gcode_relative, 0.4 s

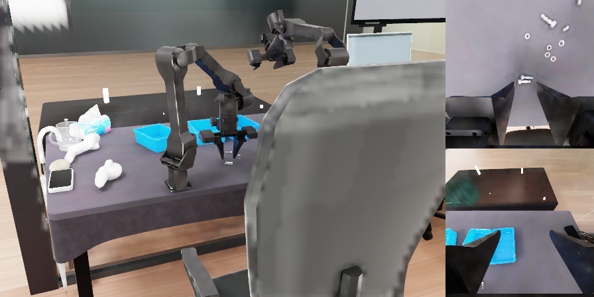R 354 -235 270, 75 -1 -66, -3 -100 -1, 85. L 99 27 33, 0 0 -100, -11 -99 0, 36. Camera -1027 516 521, 86 -36 -35, -38 -92 0

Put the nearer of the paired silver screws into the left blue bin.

T2 G91 G1 X-2.9 Y0.3 Z0.1 A0.0 B-0.2 C0.3 S35.6
